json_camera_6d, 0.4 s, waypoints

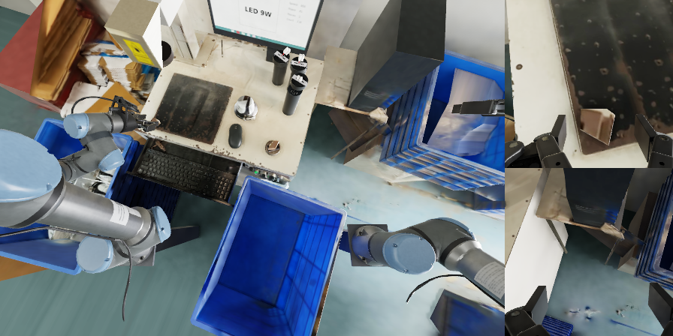R 545 -145 497, 2 -25 97, 100 2 -1, 87. L -455 -215 898, 29 -28 92, 87 48 -12, 64. Camera 868, 0 -24 -97
{"right": {"position": [0.545, -0.145, 0.497], "rotation": [0.014, -0.968, -0.249, 1.000, 0.017, -0.011], "gripper": 0.087}, "left": {"position": [-0.455, -0.215, 0.898], "rotation": [0.406, -0.831, -0.381, 0.868, 0.480, -0.123], "gripper": 0.064}}

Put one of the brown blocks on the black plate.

{"right": {"position": [0.545, -0.145, 0.497], "rotation": [0.014, -0.968, -0.249, 1.000, 0.017, -0.011], "gripper": 0.087}, "left": {"position": [-0.450, -0.217, 0.927], "rotation": [0.406, -0.834, -0.374, 0.868, 0.480, -0.126], "gripper": 0.064}}
